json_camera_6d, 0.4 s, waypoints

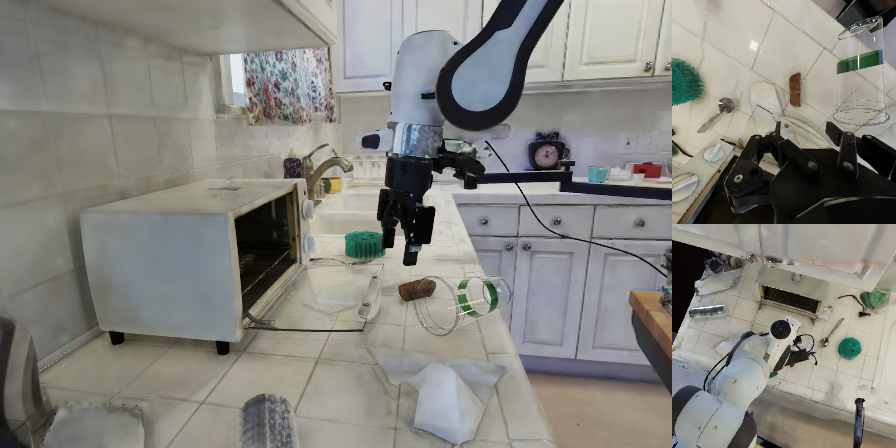R 106 53 677, -8 96 28, 33 29 -90, 78. Camera 301, -3 -97 -23
{"arm": {"position": [0.106, 0.053, 0.677], "rotation": [0.941, -0.015, 0.339, 0.328, 0.289, -0.899], "gripper": 0.078}}

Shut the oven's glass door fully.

{"arm": {"position": [0.066, 0.044, 0.622], "rotation": [0.957, -0.043, 0.287, 0.274, 0.457, -0.846], "gripper": 0.089}}
